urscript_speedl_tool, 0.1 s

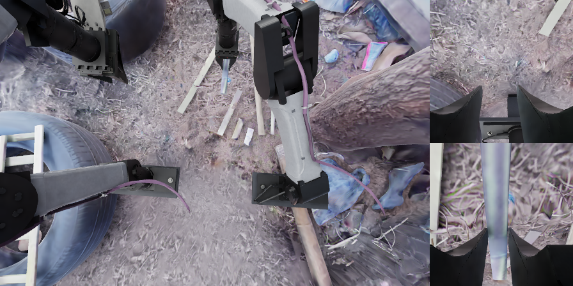R 19 564 392, 2 100 10, 99 -1 -10, 23. L -281 388 243, 2 96 28, 100 0 -7, 41. Camera 639, -4 99 16, 100 4 0

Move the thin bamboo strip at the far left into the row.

speedl(in_tool([-0.088, -0.010, -0.025, -0.06, 0.09, 0.32]), a=5) # right
rq_move(255) # right
speedl(in_tool([0.000, 0.000, 0.000, 0.00, 0.00, 0.00]), a=5) # left
rq_move(135) # left
